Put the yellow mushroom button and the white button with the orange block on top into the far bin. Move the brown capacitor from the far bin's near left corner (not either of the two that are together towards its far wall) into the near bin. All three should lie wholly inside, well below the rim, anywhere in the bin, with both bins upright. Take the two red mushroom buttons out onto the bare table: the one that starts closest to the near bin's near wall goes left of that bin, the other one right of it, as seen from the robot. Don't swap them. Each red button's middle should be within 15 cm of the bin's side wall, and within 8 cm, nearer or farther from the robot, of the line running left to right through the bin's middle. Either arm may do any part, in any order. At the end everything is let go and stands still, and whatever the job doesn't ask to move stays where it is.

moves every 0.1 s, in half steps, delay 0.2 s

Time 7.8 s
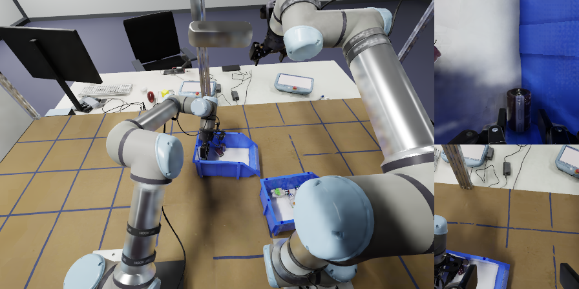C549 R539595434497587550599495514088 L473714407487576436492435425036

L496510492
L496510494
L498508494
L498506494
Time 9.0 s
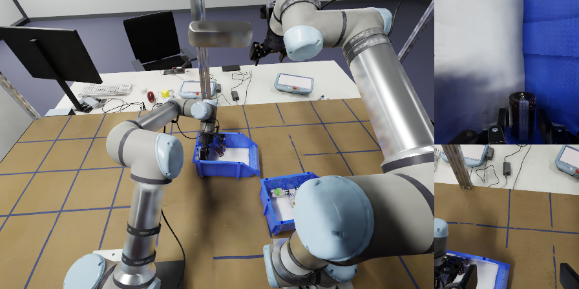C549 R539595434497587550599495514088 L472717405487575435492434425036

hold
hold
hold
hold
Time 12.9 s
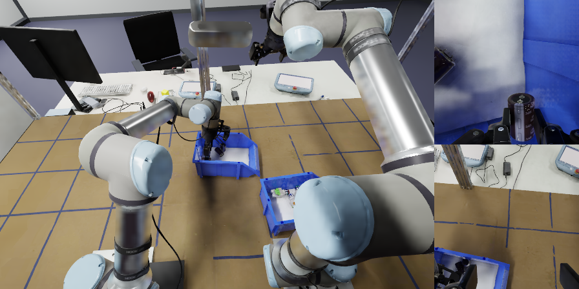C549 R539595434497587550599495514088 L478704409487593467489465407027

L520460505
L522460505504500498490
L522458503504500498490
L524458503504500498490
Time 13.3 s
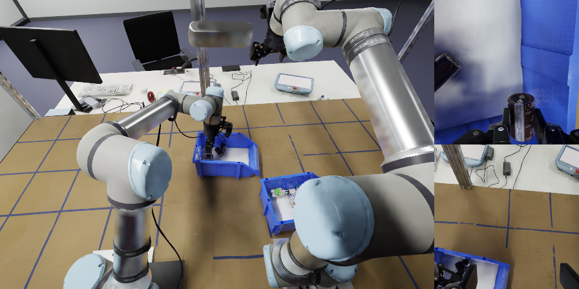C549 R539595434497587550599495514088 L481699409488594469489468406027

L524456503504500498490
L524454503506500498490
L526454503
L526454503506500496490
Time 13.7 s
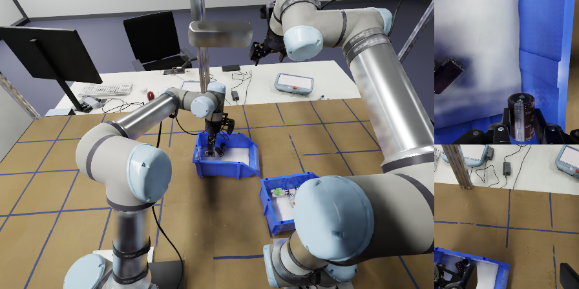C549 R539595434497587550599495514088 L483694410489595471488469406027

L522460503
L518470503
L512480501
L508488500
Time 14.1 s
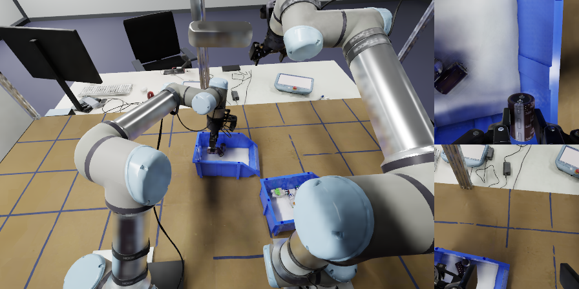C549 R539595434497587550599495514088 L486689410489596473488472405027

L504494500
L502496500
hold
hold
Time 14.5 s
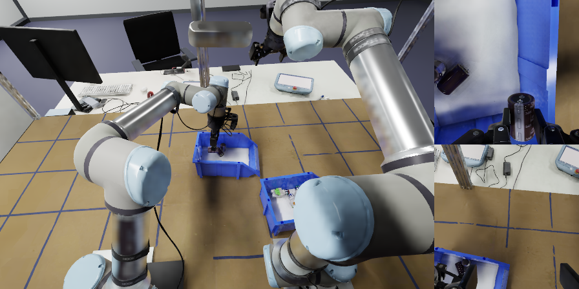C549 R539595434497587550599495514088 L487687410490596473488472405027

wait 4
L504500498
L514500495502496502490
L529500487504490504490
L549500478506484506490
L568500469508478506490
L588500458512472509490
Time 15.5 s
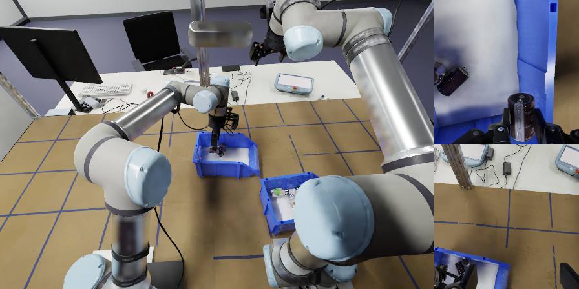C549 R539595434497587550599495514088 L489687409490596474490473404027

L605502447514466509490
L621500436516462509490
L634500424516458509490
L642498413518454509490
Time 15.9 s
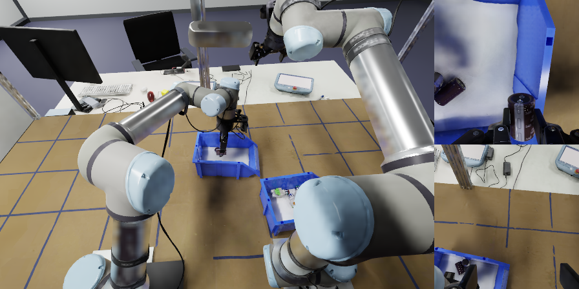C549 R539595434497587550599495514088 L498686405490597477501477403027

L649498401518450509490
L653496389518446507490
L654496381518446507490
L652496373518444505490
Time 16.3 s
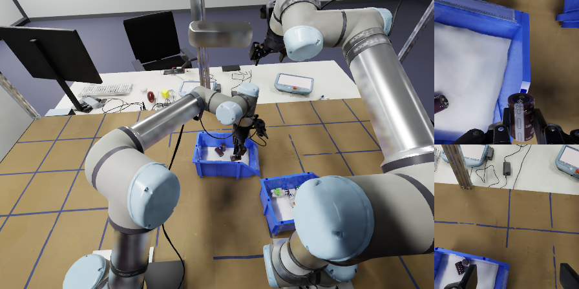C549 R539595434497587550599495514088 L515685395490598482520485403027

L648496367518444503490
L643496363516446501490
L635496360514448501490
L625496362514450499490
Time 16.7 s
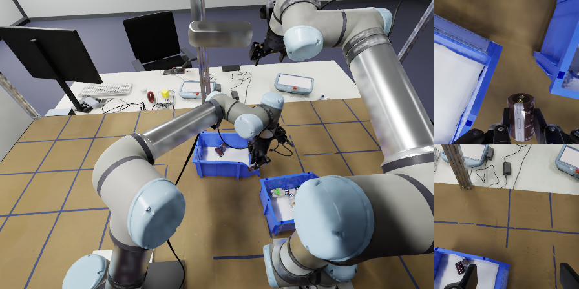C549 R539595434497587550599495514088 L533684380491599488542493410027

L614496367512452499490
L600496375510456498490
L587496386508462498490
L573498401506468498490
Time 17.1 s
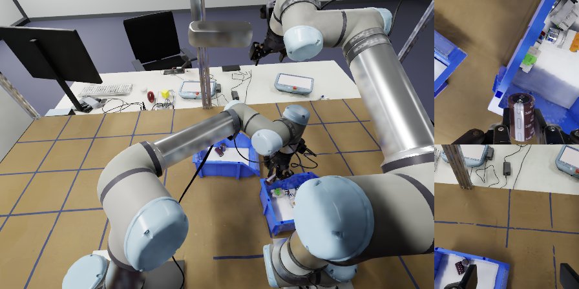C549 R539595434497587550599495514088 L549683363494599492560498420027

L556500421504474498490
L541502442504480498490
L526502463502488498490
L515504479502492500490
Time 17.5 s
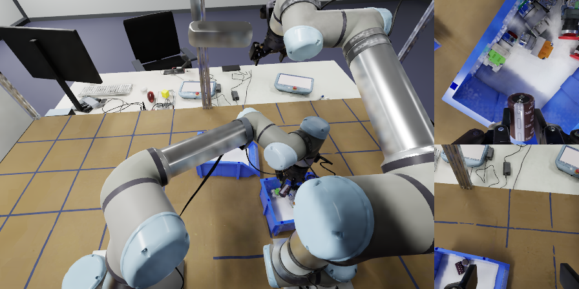C549 R539595434497587550599495514088 L558682351495600494571499430027

L508504490
L504506496
L502506500
L500506500
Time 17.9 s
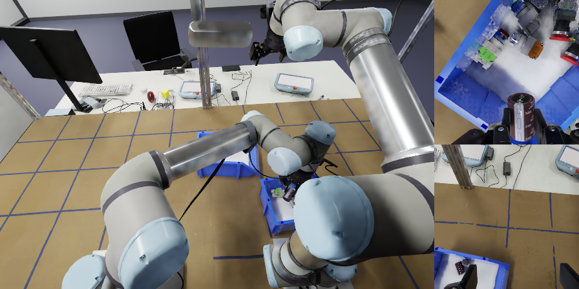C549 R539595434497587550599495514088 L560682347496600495574499433027

L500506500
L500504500
hold
hold
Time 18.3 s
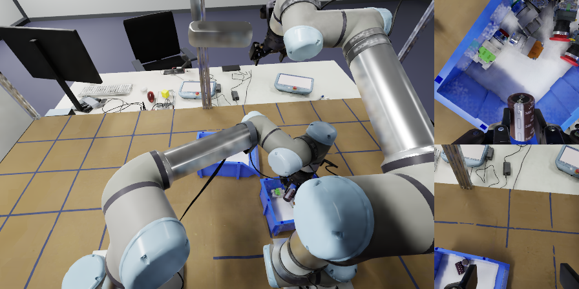C549 R539595434497587550599495514088 L561682347496600495574500433027

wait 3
L500510500
L500522500
L498534500
L498544500
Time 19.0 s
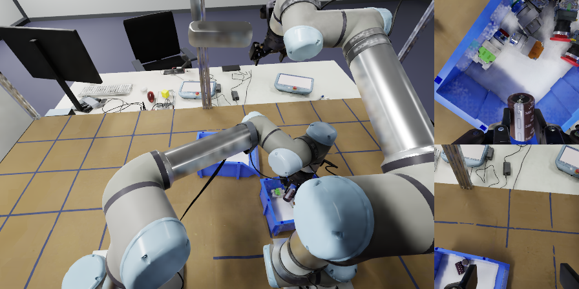C549 R539595434497587550599495514088 L561683347496600495574500433027

L498550500
L498552500
L498552500
L498546500498500502490
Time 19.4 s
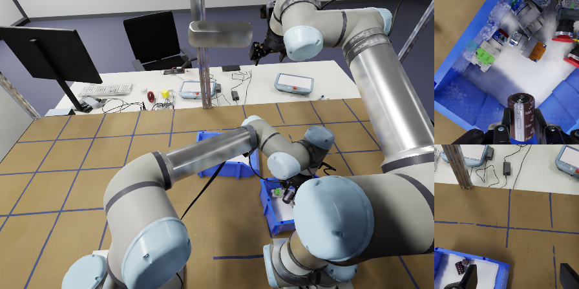C549 R539595434497587550599495514088 L561687347496600495574500433027

L498546498
L498546498
L498548498
L496550498
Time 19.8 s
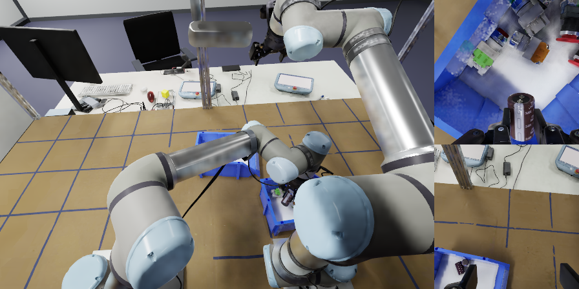C549 R539595434497587550599495514088 L561693347496600495574500433027

L496552498
L496552498498500502490
L496552500
L498546500
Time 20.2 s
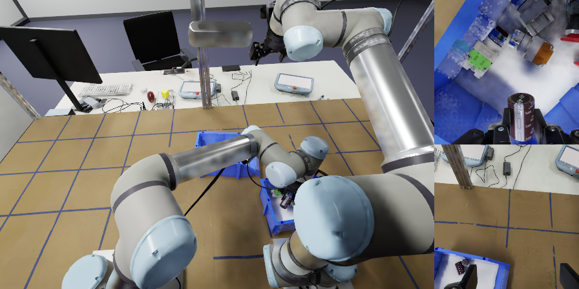C549 R539595434497587550599495514088 L561698347495600495574500433027

L498546500
L498544498
L496544498498500502490
L496542498
